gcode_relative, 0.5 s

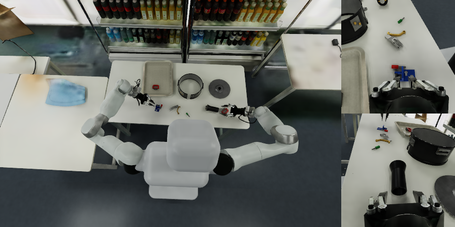R 430 -356 40, 26 78 -56, 97 -19 18, 59. L 456 185 51, -14 -62 -77, -98 22 0, 20. Camera -42 17 1303, 32 2 -95, 3 -100 -1

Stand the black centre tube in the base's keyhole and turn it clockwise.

T1 G91 G1 X4.8 Y18.0 Z-7.9 A-0.3 B0.4 C0.4 S59.6
T2 G91 G1 X0.0 Y0.0 Z0.0 A0.0 B0.0 C0.0 S18.7
